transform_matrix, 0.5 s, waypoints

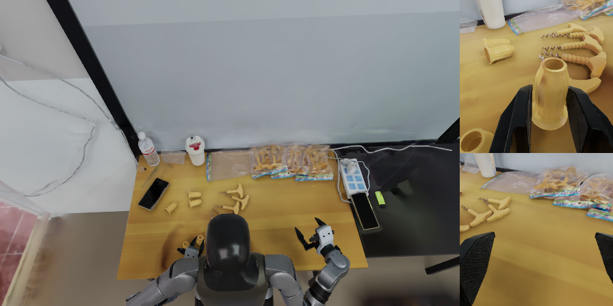R 170 -277 181, 89 38 -26, 39 -92 -2, 82. L 164 129 64, 94 -29 -18, -31 -95 -9, 25. Camera -163 -10 1152, 57 1 -82, -2 -100 -2
right matrix: 0.248 0.390 0.887 0.170 0.085 -0.921 0.381 -0.277 0.965 -0.019 -0.262 0.181; gripper: 0.082
left matrix: 0.149 -0.309 0.939 0.164 -0.138 -0.947 -0.290 0.129 0.979 -0.086 -0.184 0.064; gripper: 0.025

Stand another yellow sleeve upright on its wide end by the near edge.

right matrix: 0.248 0.390 0.887 0.170 0.086 -0.921 0.381 -0.277 0.965 -0.018 -0.262 0.181
left matrix: 0.190 -0.265 0.945 0.147 -0.075 -0.964 -0.255 0.126 0.979 -0.022 -0.203 0.051; gripper: 0.014
